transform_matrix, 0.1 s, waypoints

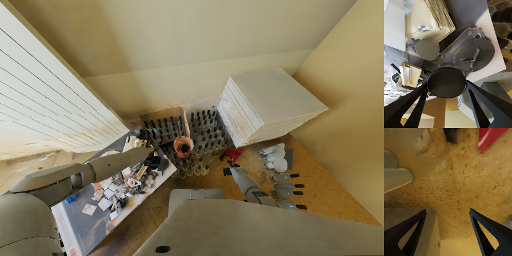R 323 -319 -153, 0 1 -100, 0 -100 -1, 89. L 354 365 77, -23 3 -97, 1 -100 -3, 74. Base. Camera 162 62 1002, 51 -1 -86, -1 -100 1
right matrix: 1.000 0.001 0.000 0.323 0.001 -1.000 0.005 -0.319 0.000 -0.005 -1.000 -0.153; gripper: 0.089
left matrix: 0.974 0.011 -0.226 0.354 0.018 -0.999 0.026 0.365 -0.225 -0.030 -0.974 0.077; gripper: 0.074
base: 0.000 0.000 0.000

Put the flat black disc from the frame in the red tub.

right matrix: 1.000 -0.001 0.003 0.323 -0.001 -1.000 0.006 -0.319 0.003 -0.006 -1.000 -0.153
left matrix: 0.974 -0.051 -0.222 0.356 -0.042 -0.998 0.043 0.355 -0.224 -0.032 -0.974 0.083; gripper: 0.033
